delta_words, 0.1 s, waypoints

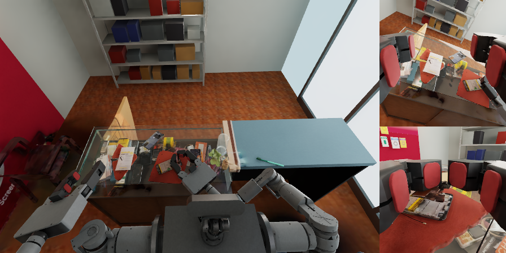R -112 1001 633, -65 3 76, 76 1 65, 2. L -454 711 371, -2 38 92, 95 -28 14, 106. Camera 1041, -1 76 65, 100 2 0

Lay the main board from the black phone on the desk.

R right 0 tipaway 1 tipleft 1 close 2 L up 1 tipaway 0
